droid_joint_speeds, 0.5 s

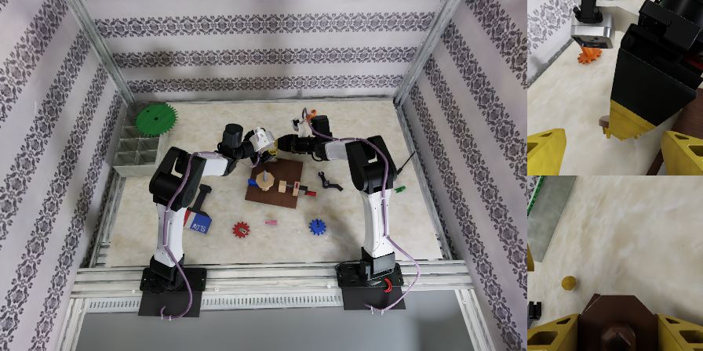R joints 16 130 77 14 -47 24, 482 -47 48, 32 85 -42, 41 -52 -75, 44. L joints -23 122 67 31 31 30, 459 -8 91, 49 -80 -35, -87 -40 -29, 61. Camera -177 22 957, 50 0 -87, -2 -100 -1

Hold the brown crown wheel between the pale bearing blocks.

[0.00, 0.01, -0.01, 0.02, -0.01, 0.00, 0.65, 0.00, 0.00, 0.00, -0.01, 0.01, 0.00, 0.33]
